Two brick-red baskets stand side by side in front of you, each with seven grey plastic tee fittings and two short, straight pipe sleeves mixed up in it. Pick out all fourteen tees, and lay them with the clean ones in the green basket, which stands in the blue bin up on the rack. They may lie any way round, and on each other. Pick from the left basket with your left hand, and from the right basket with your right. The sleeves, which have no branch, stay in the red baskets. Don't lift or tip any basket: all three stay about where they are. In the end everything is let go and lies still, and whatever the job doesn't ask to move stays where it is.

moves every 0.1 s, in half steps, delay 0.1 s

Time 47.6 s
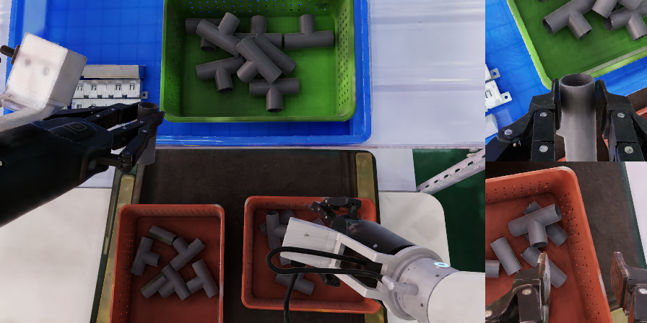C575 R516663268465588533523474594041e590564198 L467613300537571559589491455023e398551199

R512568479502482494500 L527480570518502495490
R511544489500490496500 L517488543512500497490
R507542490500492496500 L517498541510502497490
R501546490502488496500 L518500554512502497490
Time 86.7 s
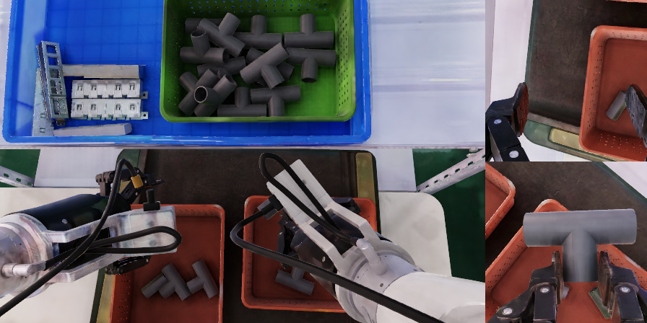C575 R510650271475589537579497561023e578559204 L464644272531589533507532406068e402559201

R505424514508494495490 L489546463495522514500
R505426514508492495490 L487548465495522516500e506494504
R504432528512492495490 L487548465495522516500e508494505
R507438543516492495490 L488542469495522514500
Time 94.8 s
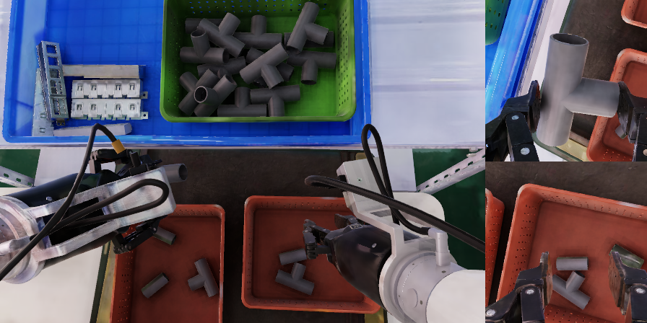C575 R521654266477592532597518519038e584558202 L466635281533585542528534410052e401555201

R497556462486518503500 L523458544507482484490
R499558462486516503500 L523460544507482486490
R501558464486516503500 L523466546507482486490
R503562462486520503500 L526470550507484484490
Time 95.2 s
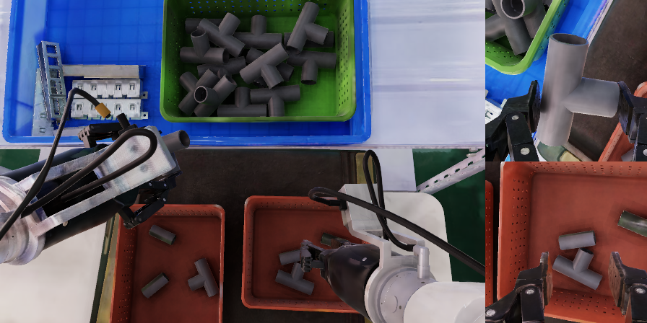C575 R521666259478594525598521505038e582565201 L469628290534579550544534417052e402555202

R499560464488518503500 L526476550507484484490
R497558466490516501500 L524486550507484486490
R498552472490516501500 L524490548507486488490
R498546478492510501500 L523492540505488488490
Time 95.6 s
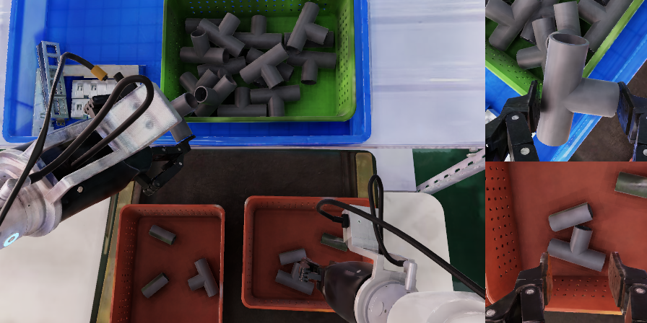C575 R521678252479596520597523490038e581571200 L473624301535573559558533425052e405556203

R499536482494510500500 L520494532505490490490
R499518490496506500500 L513496517502494496490
R496516496 L511498513502498496490
R496520498498502500500 L511496517502496494490
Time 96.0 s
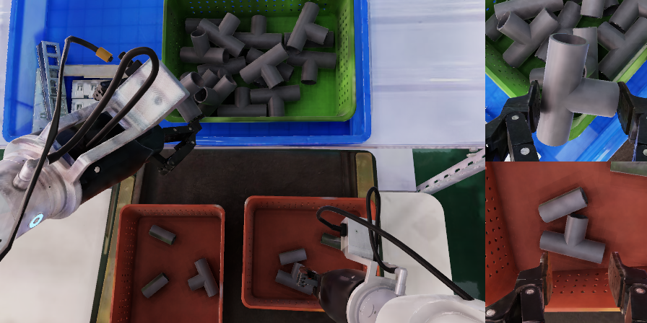C575 R521684249480597517596523483038e580575200 L476623306535570563564531430052e407558205

R496522496 L507498519502494494490
R496516498498502500500 L511498517
R498514498 L511498515502496496490
R496514498500502500500 L509496513502496496490
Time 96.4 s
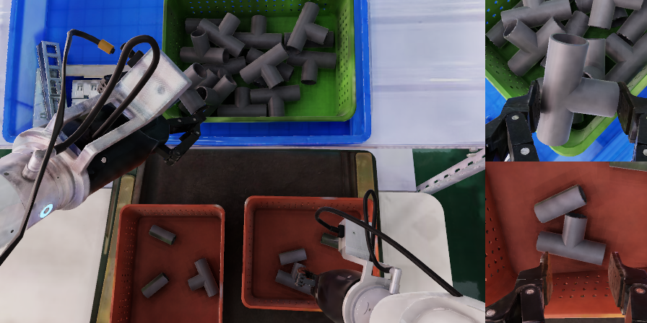C575 R520688248481597516596522482038e578577200 L477623310534568565567530433052e408559205

R498516498500502500500 L511498511502498496490
R498514498 L509496513
R498506500 L505498508
L506496502
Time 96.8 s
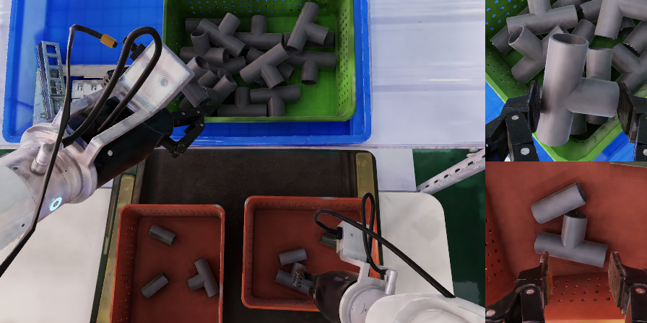C575 R520690248481597516595522480038e578578199 L478623312534567566569530434052e409560206

L506496500
L506496500
L506496500
L506496500
L504496500
L502498500
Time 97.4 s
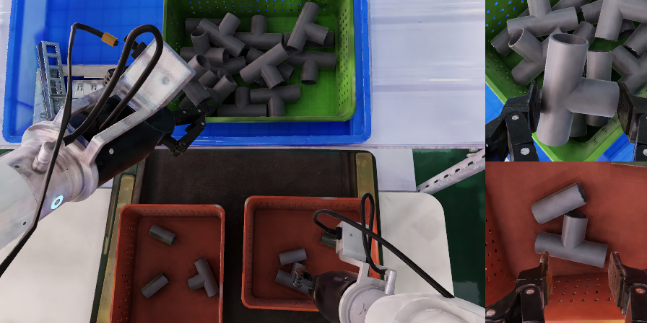C575 R520690248481597516595522481038e577579199 L478623312534567566569530434052e410561206

L502498500
hold
R497520510498500498500 L506502521502492494490
R495538518498498494500 L513504541507486488490
R487550513502500494500 L520512554509486485490
R483556509507500492500 L522518558507486483490
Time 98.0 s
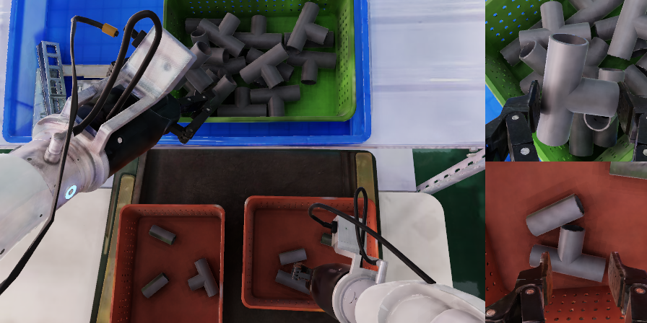C575 R519695251483597516596520481038e573581200 L480622318533562571575528440052e412563207

R488554497509504493500 L520524550503488486490
R485546491510506495500 L521526542503490490490
R488542493506500496500 L518526529500494494490
R488538499504498500500 L513528515
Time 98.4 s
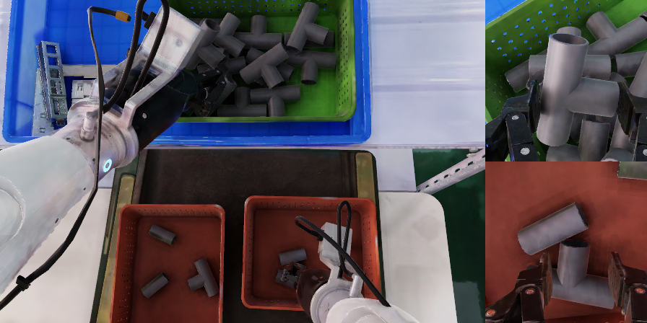C575 R517706251488597522596516479038e568587199 L483626329532557575582523447052e417569208

R494530506e487528487 L508514507500500500521
R498526502e485526489 L504504502500500500521
R496512502500502500463 L502500500500500500518
R498502500500502500463 L500500500500500500505
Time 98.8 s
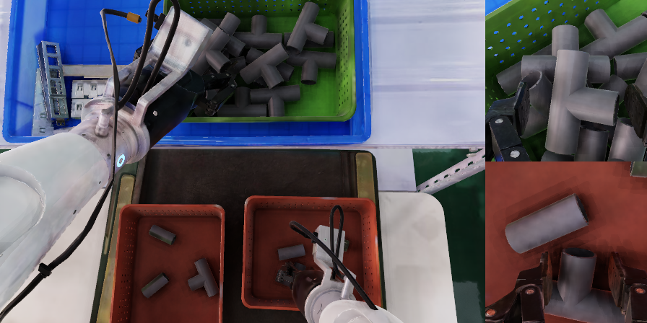C575 R516712251488596524597517480031e565592197 L484629330532557575582522448069e420570209

R498500500500500500475
R500500500500500500478
R500500500500500500478
R500500500500500500478
L495486488
L490474473
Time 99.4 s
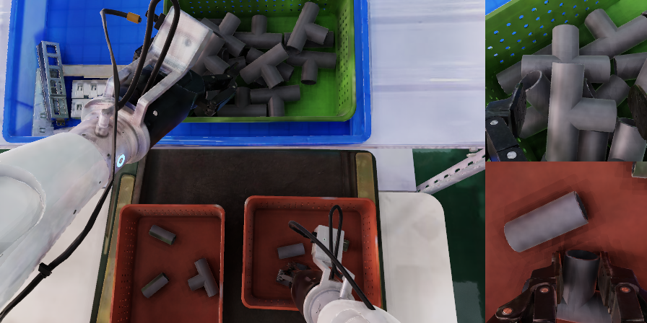C575 R516712251489596524597516480023e565592197 L484629329533557575582522448071e419570209

L475470456496504504500
L468472443492506503500
L475476464496502502500
R500484498 L475488462494504504500
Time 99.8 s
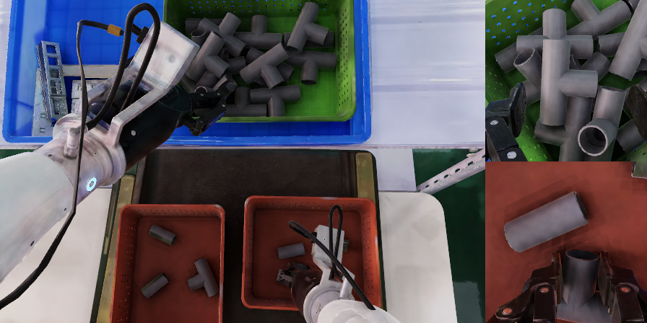C575 R516712251489596524597516480023e565592197 L481624320534560572581521445071e412566206

R500468498 L474500442488508505500
R502460504500498502490 L466496439486508503500
R503450510500494502490e518484505 L466496441488508503469
R505442514500492502490e517480507 L467500437488508503469
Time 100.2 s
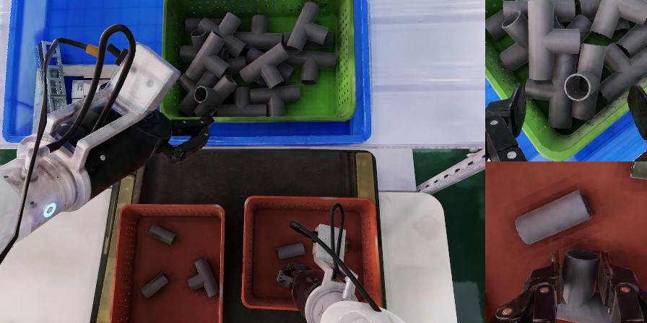C575 R516706251488596524597517481023e567589198 L477624309537567565576518438067e406563203

R503438518502492502490 L471504436488510505479
R502438524502490502490 L470508442488508503495
R500436530504486502490 L472512444488508503500
R501432534504486504490 L472516444488510503500
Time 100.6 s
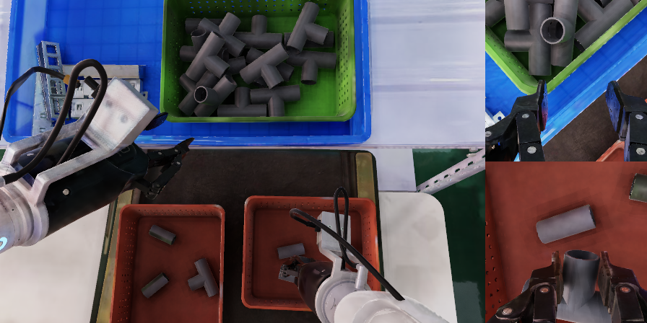C575 R516694255485596524598518490023e571584199 L472626295539573556571514431042e400560200

R502452522502490502490 L481510462492506501500
R500452522504492502490 L480516466492504501500
R498442522508488503490 L479526454492508501500
R500428530510486503490 L476534446490508501500
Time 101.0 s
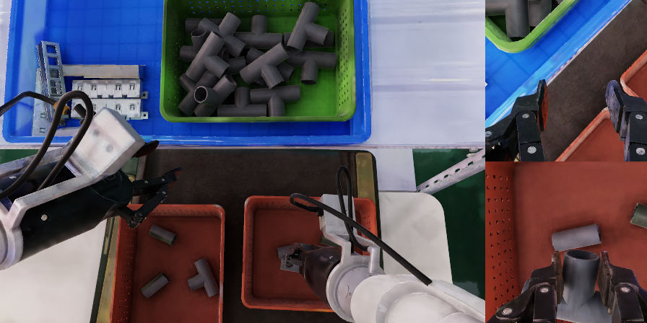C575 R516683260481595525598520499023e573578201 L468629286541577548567511426042e397559197

R499452518506490500490 L481528460492504501500
R497452518508492501490 L485530465492506501500
R497440518510488501490 L485540459492508501500
R498426528512486501490 L477550454490508501500
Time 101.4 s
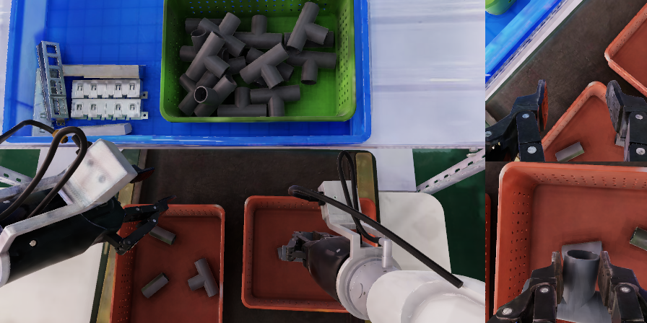C575 R516672265478593529598520509023e577572202 L465635278543580542562507422042e394561195

R499450518508490501490 L484536467494506502500
R497452518508490501490 L486538469494504502500
R497442520510488501490 L487546465494506502500
R496426530514486501490 L483556459492506501500
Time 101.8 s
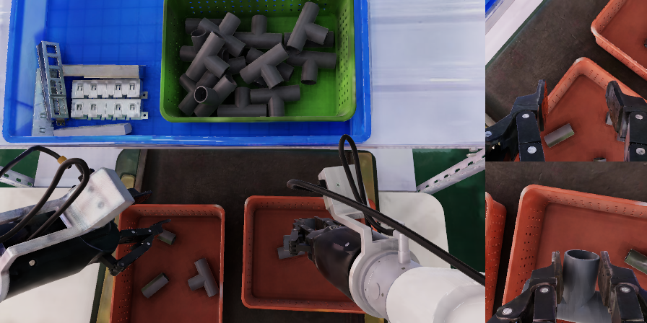C575 R515660269475591534596519519023e580567202 L462643271544582536558505419042e392564192

R499450518508490501490 L486540469494504500500
R498452520508492501490 L486542469496504500500
R498442524512488499490 L486548467496506502500
R497430534516486499490 L485558459494508502500
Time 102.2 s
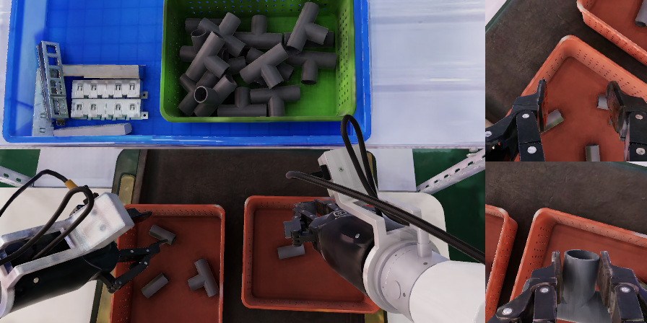C575 R515649274472588538594517529023e582562202 L460652264545583532554502416042e390567189

R496452522510490501490 L490540471496504500500
R496454524510490501490 L488542471496502502500
R495444534514486499490 L491548465496506502500
R497432544518486501490 L487560457494508502500
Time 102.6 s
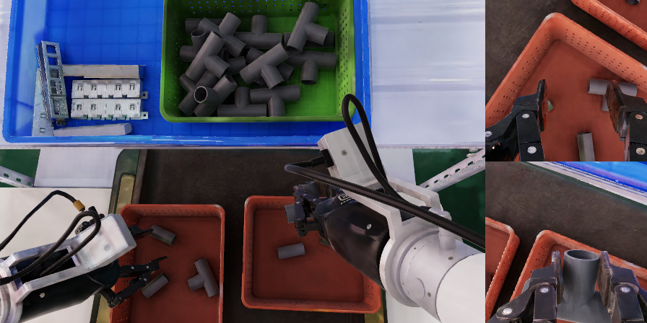C575 R514638279469585543591513539023e584558202 L458660258546584528551501414042e388570186

R496454528512492501490 L488544469494504502500
R497460534512492501490 L490542467496502502500
R497452546516488499490 L493546463498506502500e494526479
R496444556518488499490 L488558453496508502500e494530477
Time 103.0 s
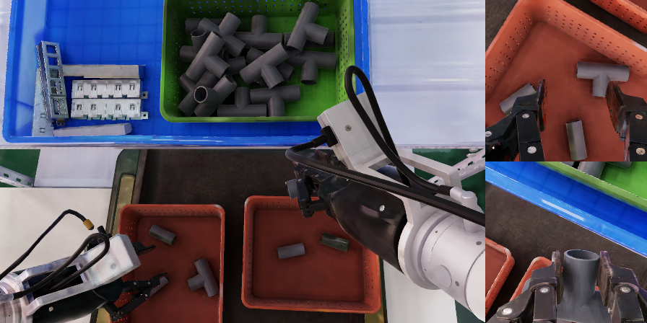C575 R514629287466580549587507549023e585555201 L457669252546585524547500412042e387574184

R495462538512492499490 L490542467
R495472542514492499490 L492542469496502502500
R494474554516488499490 L496542472500504502500
R498476556516490499490 L497546466
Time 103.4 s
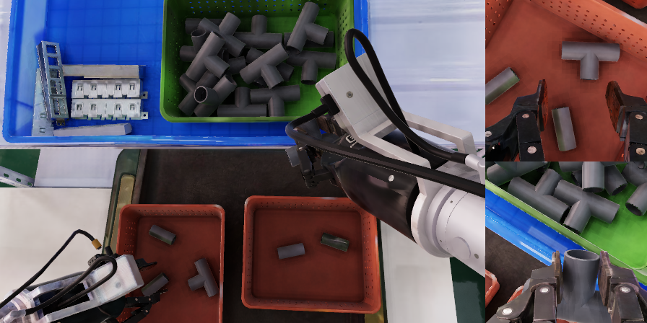C575 R513621297463575555583500556023e584554201 L456678246546586521544499410042e387578180

R495482542512492501490 L494540467498504502500
R493490519506496502490 L496524480
R497496518504498502490 L499518490
R496500522506496500490 L502520494
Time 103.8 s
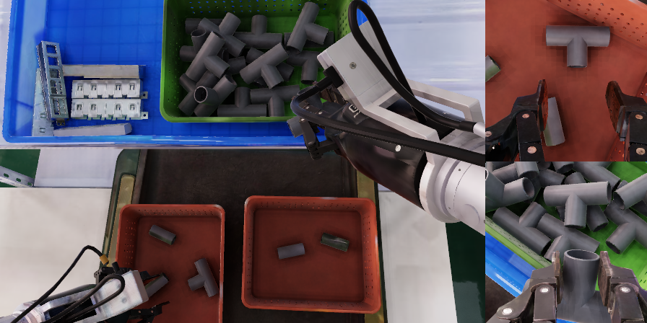C575 R513618304461571559580495560023e583555202 L455684241546587520542499409042e386580178

R496500524506498500490 L503524492
R495500518504498500490 L503520492
R497498516504496500490 L503516492
R499498516504498500490 L502516494498502502500
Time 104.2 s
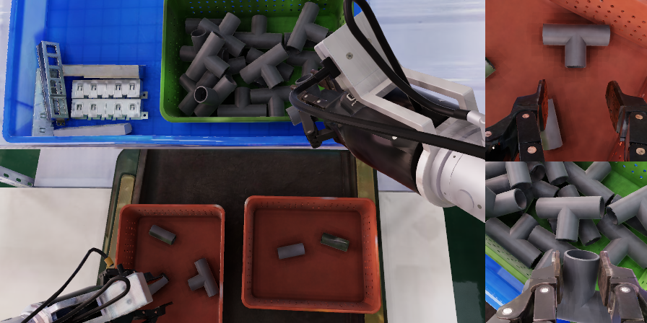C575 R513619309460569560578492562023e582557202 L456687240546586520542499409042e387582178

R497498514504498500490 L502516494
R495498514 L504514494
R499500512502498502490 L502512494
R496498506e504494498 L500508494
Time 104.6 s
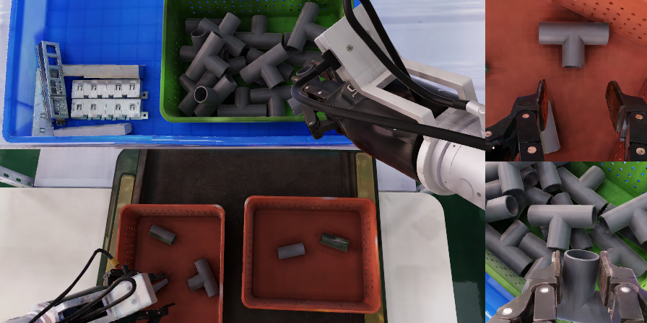C575 R513619312459567561577489563023e581557203 L456690240546587519541498409042e387583178

Re506492498 L498504498
R500496500
R502494502
R500496500
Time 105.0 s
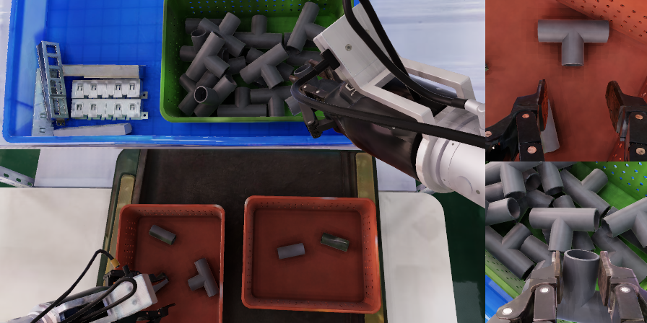C575 R513619312458567561577490563023e581557203 L456690240546587519541498409042e387583178

R500496500
R500496500
R500496502
R498496502
R498496500
R498496500
R498496500
R500496502
R500496502
R497500508500506500490 L508520503502500500500
R493502516498512502490 L518538505504500502500
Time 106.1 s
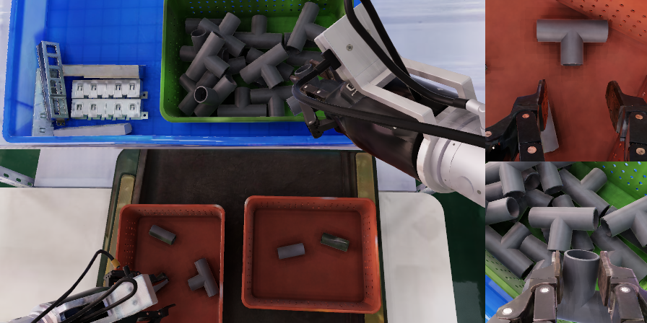C575 R513619312459567562578491562023e581557203 L456691240546587519541498409042e388584178

R487506517498514502490 L526556504
R489510517496516504490 L532560506502500502500
R489514515496516504490 L529558510
R489514515496518504490 L527554508
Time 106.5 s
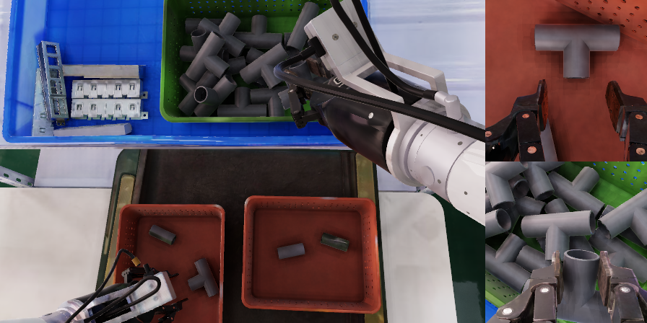C575 R511622315464568564584495553023e576556205 L461702242544587521541501409042e392589180

R489516513498516502490 L523544508
R489516513498516502490 L522538506
R489520511498514502490 L516530507
R489522509498512502490 L512524505
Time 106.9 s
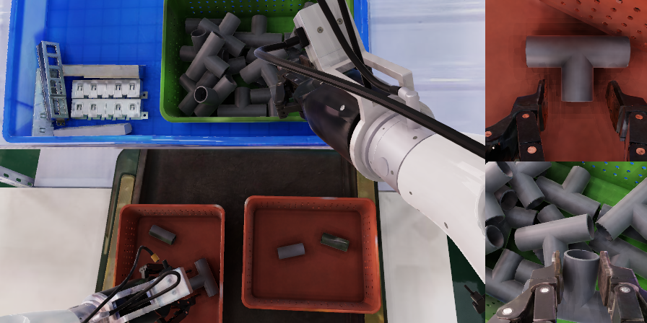C575 R509625318471569566591498542023e570557207 L465710243544587521541501409042e398594182

R493526510498508502490 L508512503500498498460
R493524512 L506502502500498498460
R495522510 L500500504502500500472
R496518506500502502490 L500500502502500500478
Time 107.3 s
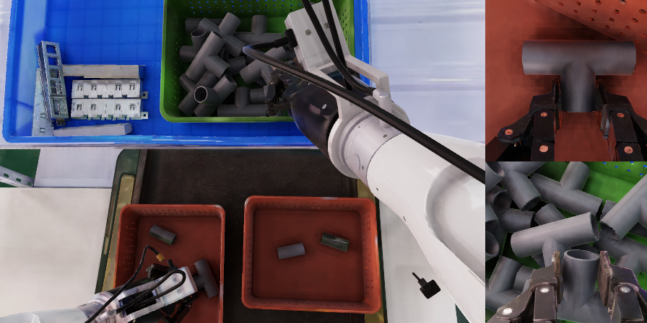C575 R508630320473570567593499538023e565559208 L466712243544587521541501409023e400596183

R496510502500502502521 L500498502500500500478
R500504500500500500521e500492500 L498498502500498500478
R500498502500500500517e502490500
R502496502500502500505
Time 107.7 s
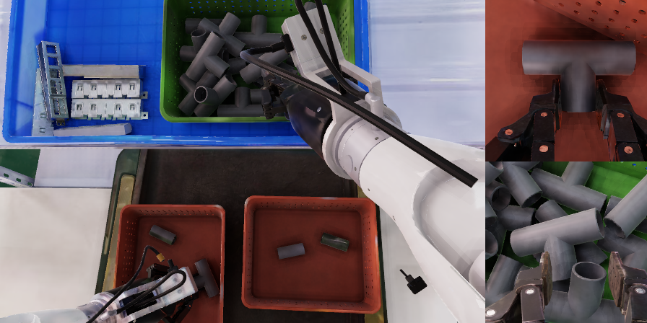C575 R507632320473570567593500537039e564559208 L466712243544587521542501409023e400596183

R500496502
hold
hold
L496480500
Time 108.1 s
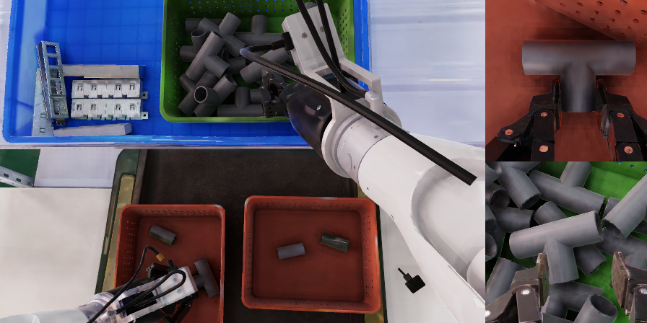C575 R507632321474570567593500537042e564559208 L466712244544587521542501409023e399596182

L492458499
R502490494 L491438507500500498490
R505484490 L493428516502498496490
R507484492 L495440516
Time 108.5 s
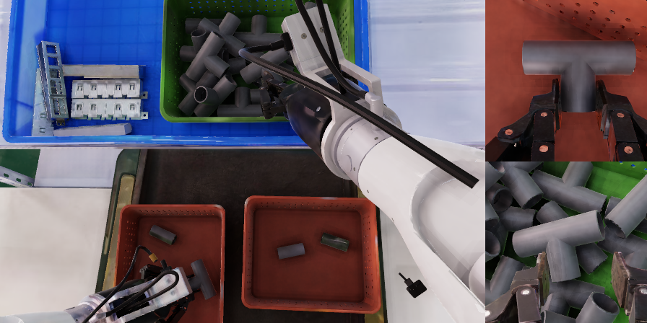C575 R507630320474570567593500537042e565558208 L465704243545587521542500409023e396592182

R509486491 L498442522502498496490
R509482487500498500500 L504434524500498496490
R511478487 L508424533502496494490
R509486493 L506448525504498496490
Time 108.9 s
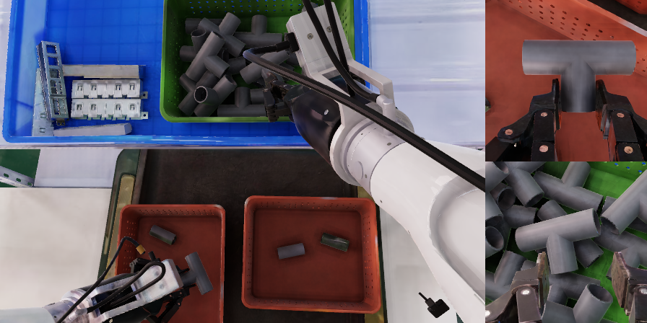C575 R508627318473570567593500537042e568556207 L466692247547586522544499410023e393587183

R507486488502498502500 L504452524502498496490
R511482481502496502500 L508442525500496494490
R520478479500496502500e539482489 L511426539505494492490
R513484489e525482492 L506450527504496494490
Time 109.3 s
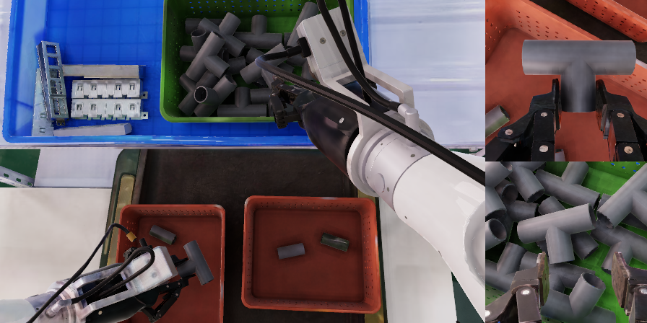C575 R510624314472569567592500539042e574555206 L467681251549584524546499411023e392583184

R513484485502494502540 L506452523502498496490
R516484475502490502540 L508442525500496494490
R528480474502490504540 L513424537503496492490
R515486483502494504522 L508450525502496494490
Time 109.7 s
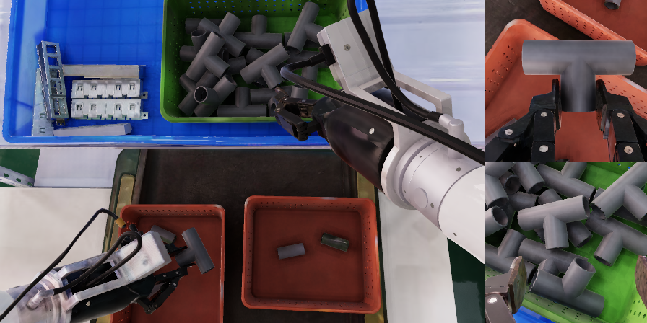C575 R513621311468568566590500543072e580553203 L468672255551582526548498412023e391579185

R515486483502494504510 L508450523504496496490
R518484475502490504500 L512440523502496494490
R530482472502492506500 L513426535505496492490
R517490481500494504500 L510450525504496494490
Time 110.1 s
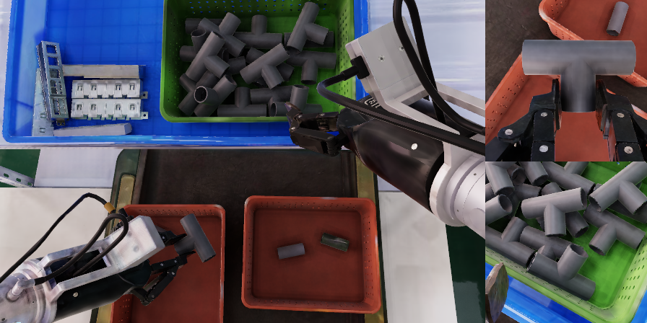C575 R518617306462567564587501550093e589553199 L470660260554579529551497414023e391575187

R515490481502492504500 L512450521504498496490
R522486474504490506500 L514440525502496494490
R534486472502490506500 L517426535505494492490
R517492481500494504500 L514450523504498494490
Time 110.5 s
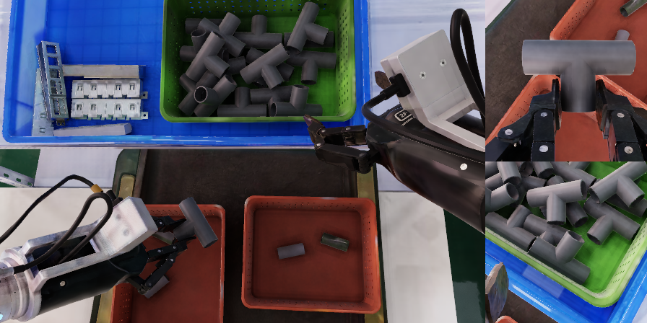C575 R523614301456564563583502556093e597554193 L473649265556576533554496416023e391572189

R517490481502496506500 L514454523506498496490
R522490474504490506500 L518444529504494494490
R534488472504490506500 L525430540507494492490
R521492482502494506500 L518452527506496496490
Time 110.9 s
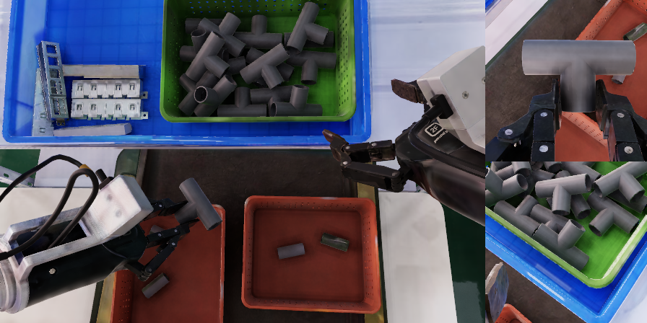C575 R527612297450562561579502562093e603556188 L475639271557573537557497418023e392569190

R521492482502494504500 L518460531506496496490
R524488474504490504500 L523456544508494495490e517500515
R532486472504490506500 L528444554511492493490e519500519
R521494482502496506500 L522464532506496494490
